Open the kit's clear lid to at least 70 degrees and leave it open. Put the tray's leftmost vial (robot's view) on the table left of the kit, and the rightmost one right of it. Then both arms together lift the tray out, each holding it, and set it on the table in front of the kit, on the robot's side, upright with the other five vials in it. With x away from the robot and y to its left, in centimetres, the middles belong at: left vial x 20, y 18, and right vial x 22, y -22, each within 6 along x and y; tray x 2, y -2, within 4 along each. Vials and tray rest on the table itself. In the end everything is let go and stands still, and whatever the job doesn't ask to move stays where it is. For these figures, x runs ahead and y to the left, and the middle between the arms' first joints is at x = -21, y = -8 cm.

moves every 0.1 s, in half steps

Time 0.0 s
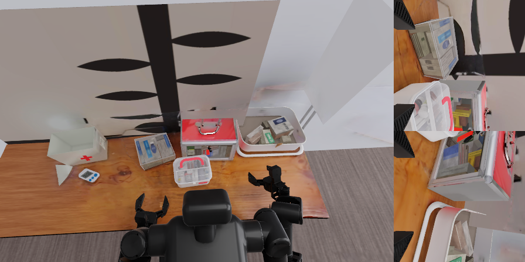C557 R582788377470559575594503535108e587774252 L445789344510527596599502489108e439738205

R482502495500492500492 L511498517496508502488
R462506490500482500492 L524498535492516504488
R431512481500466500477 L543486568490528508464e389550553
R411518476500456500480 L558484589486538509469e363578592
R391524467500448500463e569460489 L573472610483548513460
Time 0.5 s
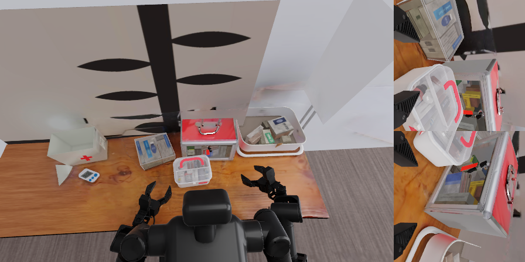C557 R565789373451558565581502559084e594769250 L456791357530542586594503466072e418750221

R376526462500440500472e578462508 L576468622481552515460
R380528462500442498463 L576460632483554517464e391600775
R387524467502446498475 L572462634483552517478
R403518471502454500472 L564474621483546513490e451502768
R421514478500460500482 L561480611485544513500e477468733
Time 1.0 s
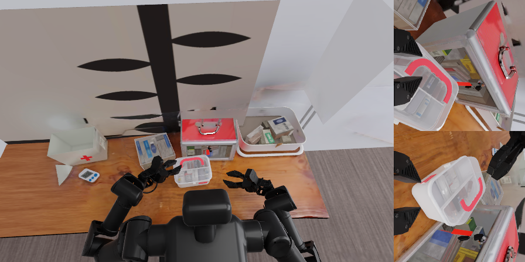C557 R537795365426557536545500589037e608764257 L475787384557560556570501428032e398766277

R445510485500472498483 L544486586489532512500e494460668
R460506492502480498490 L531492562492522508500
R478504495500490500494 L515498529494510504500
R494502500 L501498512
hold
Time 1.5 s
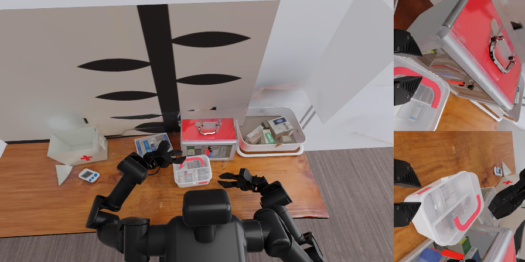C557 R530796363423558528534500594024e611764264 L480786395560566545560500420032e398761300

hold
hold
R486504495504492502500 L504516496
R470506491508486502500 L506532492
R449514482514476503500 L504542490
R431516475520466505500 L502538492
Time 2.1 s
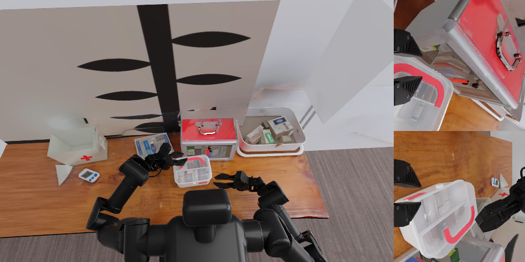C557 R524796361419554524524494597024e612764265 L481790394561565545559500419032e398762298

R421522470520460505500 L498532496
R415522470522460505500 L496526498
R425518474520466505500 L496518500
R437516479516470505500 L498512498
R455510488512478505500 L498506498500502500468
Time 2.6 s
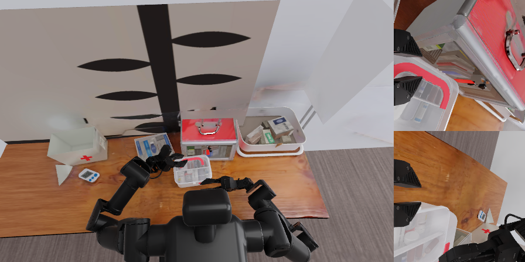C557 R504802354412548504491475596024e609768276 L481795394561565545559500419027e398763297

R466506492508486504500 L498504498500502500468
R482502495504494502500 L496504500500500502479
R494500498 L496504500500500502485
L496504500500500502485
L498504500500500502485
L498504500
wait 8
L498490506506498500490
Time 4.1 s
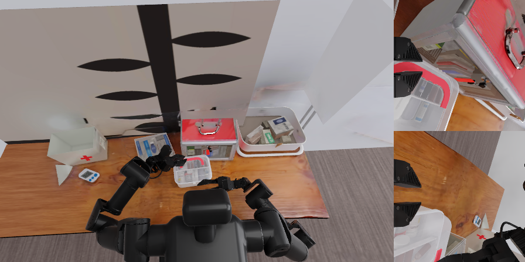C557 R501802353411547501487472595024e608770278 L481795393561565545559501419016e397762296

L496480510512498503490
L495464520522500503490
L495452528528500503490
L495456530528498503490
L495462530526498503490
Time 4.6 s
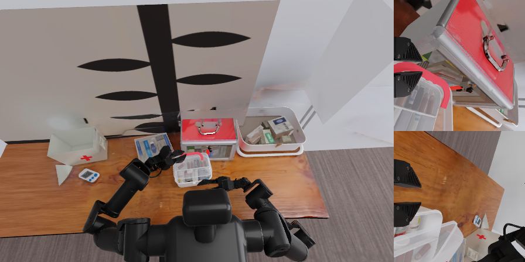C557 R501802353411547501487472595024e608770278 L481786399559557557558518421016e396761294

L497474524520500503490
L497482518516500503490
L497488512508500500490
L498494506
L498496504
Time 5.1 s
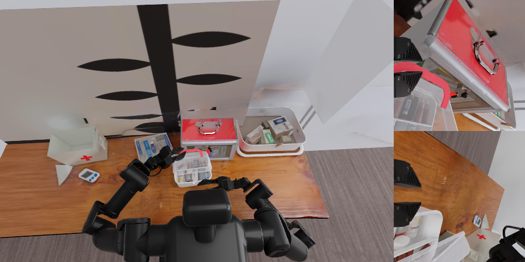C557 R501802353411547501487472595024e607770279 L480783401559553561558526423016e395761293

L500496504
L500496504
L500496502
L498496502
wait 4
R491502520
R484502539
R482504551
R481506553
R488510535
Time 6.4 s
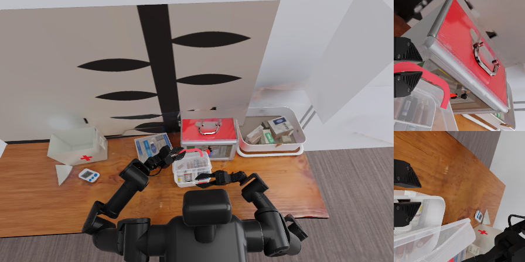C557 R498803362411546502487472595024e603773286 L480783402559553562558526423015e395761293

R493510518
R498518506
R498522502
R500520500
R500514502
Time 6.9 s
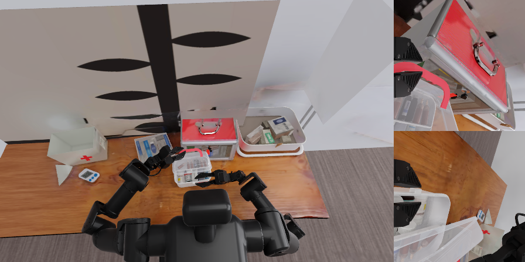C557 R498807365411546501487472595024e601774288 L480783402559553562558526423015e395761293

R500506502500498500476
R498502500500498500476
R498502498500500500485
R498502500500500500495
R498500500500500500495
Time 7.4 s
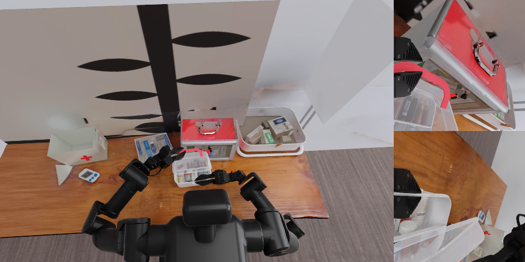C557 R498808365411546501486472595005e601774288 L480783402559553562558526423015e395761293

R498500500500500500495
R500502500
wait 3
R500500496 L502500496
R500498492 L502500492
R501498482 L503500482
R503498474 L503502474
R503500476 L503504476
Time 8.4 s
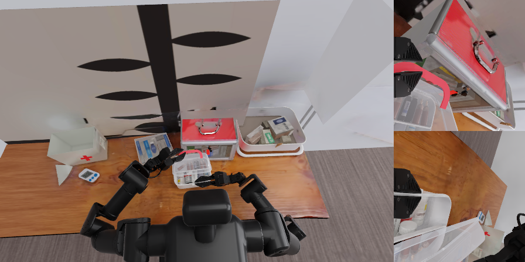C557 R497808362411546501487472595005e602773286 L480783399558552562558526423016e394761291

R503500482 L505504482
R502500490 L502502490
R502500494 L502502494
R502500496 L502502496
R502500496 L502502496
R502500496 L502502496
R502500496 L502502496
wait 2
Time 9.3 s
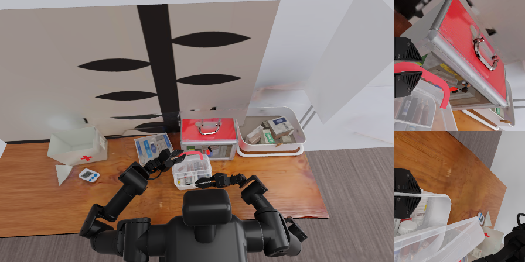C557 R498808360411546501487472595005e602773285 L480783397558552562558526423016e394760290

hold
hold
R500500496 L500504502494500500490
R500500494 L500506504488502497490
R500500494 L497506512476500497490
L495510514464498496490
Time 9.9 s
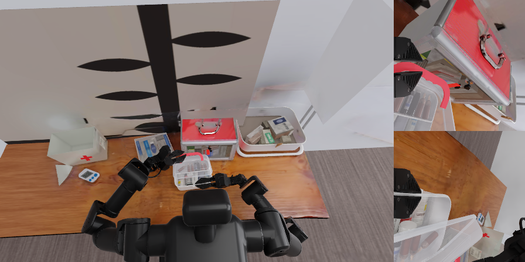C557 R498808360411546501487472595005e603773284 L481785396561560552557513419015e396760296

R498500498500500500514 L495512520456498496490
R498500498500500500511 L495514522450498494490
R512488501496502498509 L495514522448498494490
R528478505492506498500 L495514518448498494490
R549472516488512497492 L495512514456498496490
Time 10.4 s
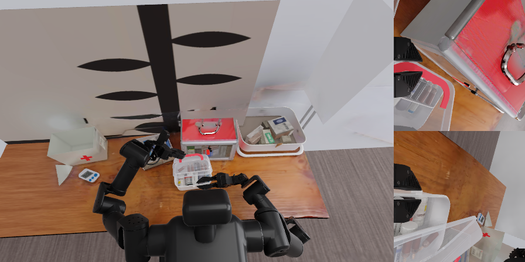C557 R500805359412547501487475596015e604772283 L481789398565573523557475422015e403756315

R563476523480516495492 L496510510462498496490
R556488543476520493488 L496508508474498497490
R541496560474522493493 L496506506484498499490
R515500559478518495500 L498504504492500500490e493476514
R495502554486514495500 L498500504e488478507
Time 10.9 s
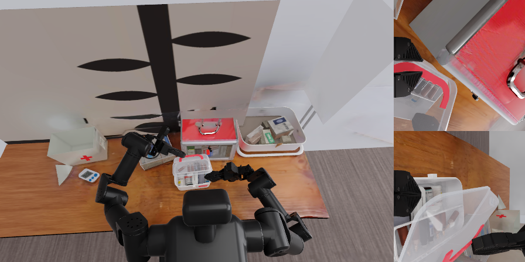C557 R511804370415553504503498600000e606770287 L481791398567574507556457429015e406749324

R491502530492506498500 L496500506502500502514
R495498514 L496500504502498502509
R500500504 L496500504500498502507
hold
hold
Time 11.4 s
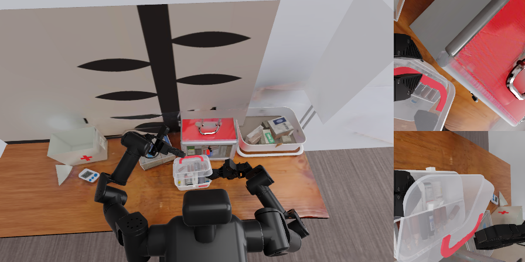C557 R510804372416554504504500600000e604771290 L480791399566575508557457430023e405747325

hold
hold
L490488500
L480476499
L458462494510502502500
L442454489518504505500
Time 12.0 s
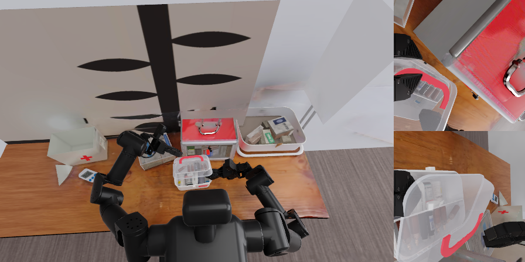C557 R510804372416553504505500600000e604771290 L476787399565575509557460428023e402745323

R500490508 L421466470526506507500e415464430
R497480516 L408482450532508510500e403460395
R495466528 L417514430529506513500
R494460534 L448532415527508511500
R494462540 L486544417524508509500
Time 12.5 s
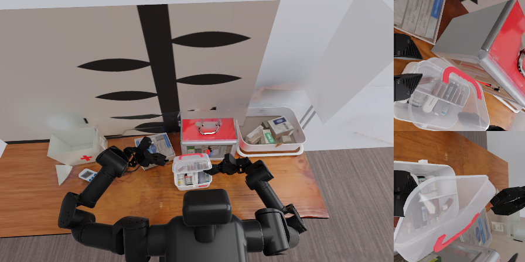C557 R510798377416553504505501600000e603771295 L456784387560575528555486418023e381736297

R494468542 L510546426520506509500
R494476538 L527536441514506505500
R494480534 L526528455510506504500
R497486526 L517514475
R499488524 L507506488
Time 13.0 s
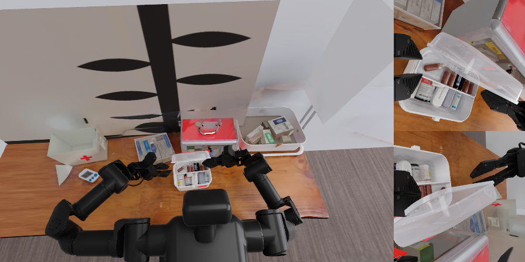C557 R508793385415553504505501600000e600770304 L460791375557574535552500415023e376728285

R499494514
R500498506
hold
hold
L517500489502506500500
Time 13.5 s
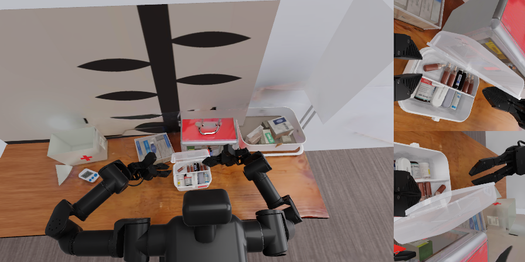C557 R508792387415553504505500600000e600770305 L460791375557574535551501414023e376729285

L533498478502512498500
L566496455504522494500
L587496442508528494500
L603512431510534494500
L608524429510536492500
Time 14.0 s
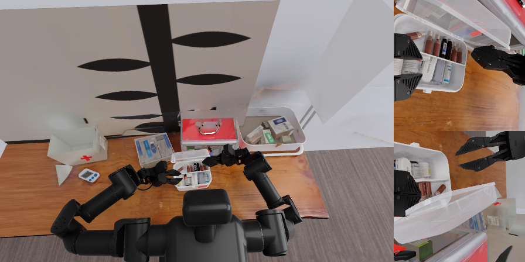C557 R508792387416553504505500600000e600770305 L479793363566570527531507405023e378735286

L591540444506534492500
L570550465506530494500
L537556490504518496500
L514556501500508498500
L502546506e516530497
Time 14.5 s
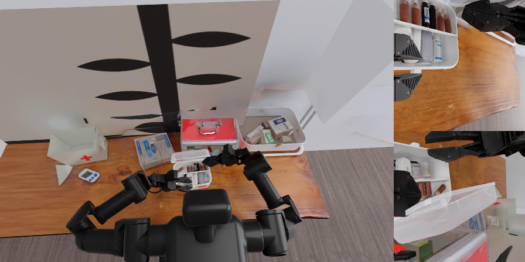C557 R508792387416553504505500600000e600770305 L491804358572567517513511402023e384747289

L502534502e512524495
L500516500500500498477
L500506500500500500477
L500502500500500500485
hold
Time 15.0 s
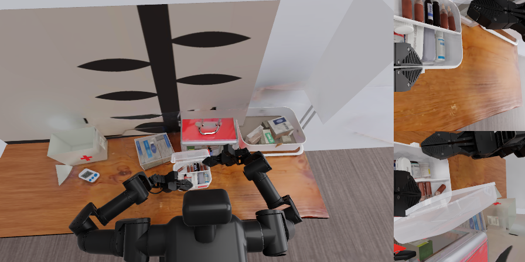C557 R508792387416553504505500600000e600770305 L491808358573567517513511401003e385750288

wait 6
R500500502 L500500502
R500500506 L502500504
R500498510 L502500506
R499496512 L502500506
R499496512 L502500506
R500496510 L500500506
